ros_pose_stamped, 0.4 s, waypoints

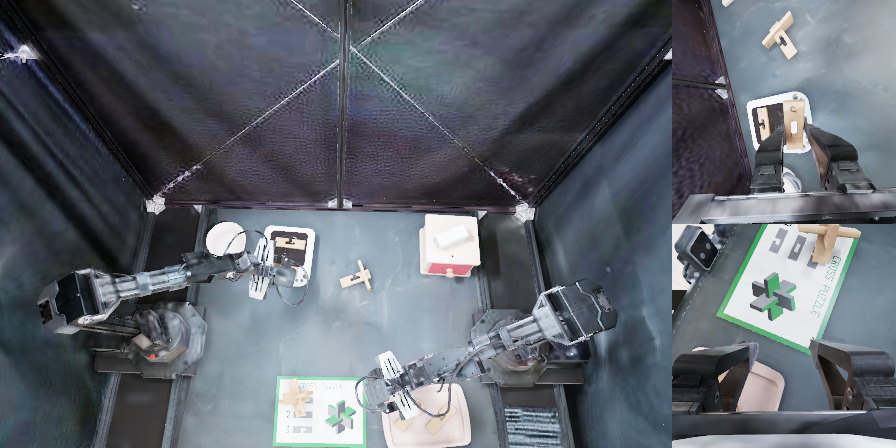R -134 -92 96, -20 53 -82, 92 39 3, 49. L 177 156 121, 25 -47 -85, -92 16 -36, 28. Camera -222 7 1257, 43 0 -90, 2 -100 1
right_pose: {position: {x: -0.1343, y: -0.0918, z: 0.0959}, orientation: {x: -0.524, y: -0.798, z: -0.176, w: 0.239}}
right_gripper: {position: 0.0486}
left_pose: {position: {x: 0.1767, y: 0.1557, z: 0.1214}, orientation: {x: 0.586, y: -0.761, z: 0.273, w: 0.048}}
left_gripper: {position: 0.0283}

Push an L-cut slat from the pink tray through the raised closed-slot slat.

right_pose: {position: {x: -0.1493, y: -0.1938, z: 0.0653}, orientation: {x: -0.454, y: -0.882, z: -0.071, w: 0.108}}
right_gripper: {position: 0.0498}
left_pose: {position: {x: 0.1092, y: 0.1363, z: 0.1382}, orientation: {x: 0.547, y: -0.704, z: 0.423, w: 0.164}}
left_gripper: {position: 0.0000}
